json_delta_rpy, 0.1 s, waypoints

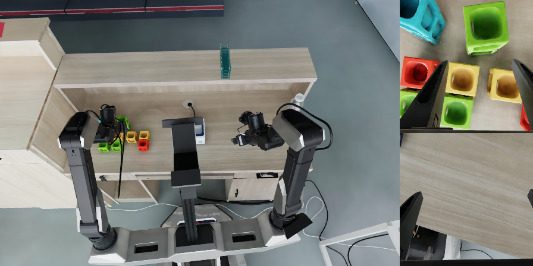R 326 -256 140, 54 18 -82, 22 -97 -6, 106. L 471 321 104, 64 3 -76, 5 -100 0, 61. Camera -190 -30 1108, 50 -3 -87, -10 -99 -2

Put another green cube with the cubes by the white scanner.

{"left": {"position": {"x": 4.7, "y": -2.7, "z": 2.6}, "rotation": {"roll": -0.2, "pitch": 0.0, "yaw": -1.2}, "grip": 0.58}}
